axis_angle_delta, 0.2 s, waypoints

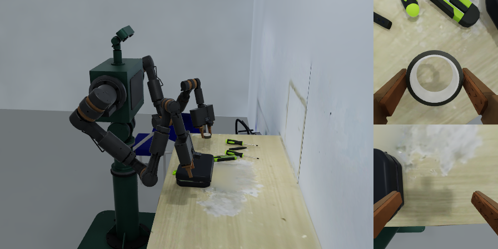R 389 -372 136, 25 0 -97, 0 -100 0, 71. L 424 125 100, 21 -17 -96, -62 -78 0, 50. Camera 519 -1773 848, -10 93 -34, 99 11 0

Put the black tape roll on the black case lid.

right position: 0.0 0.3 0.0; rotation: 0.64 -0.77 0.03 0.4; gripper: 7.2
left position: -1.8 -6.1 0.8; rotation: 0.03 0.03 -1.00 17.0; gripper: 0.8
